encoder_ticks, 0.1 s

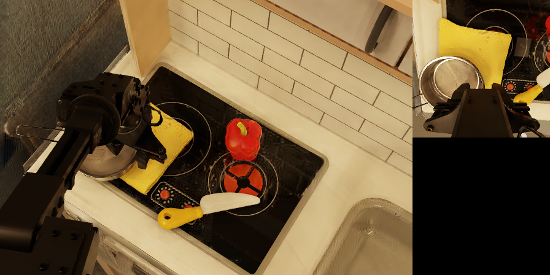R joints 24 18 21 1 49 18, 291 122 50, 0 0 -100, 7 -100 0, 32. Camera 96 -113 765, 34 22 -92, 54 -84 0
2316,2249,2286,2061,2608,2251,32

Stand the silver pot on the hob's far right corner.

2309,2261,2299,2060,2588,2252,31
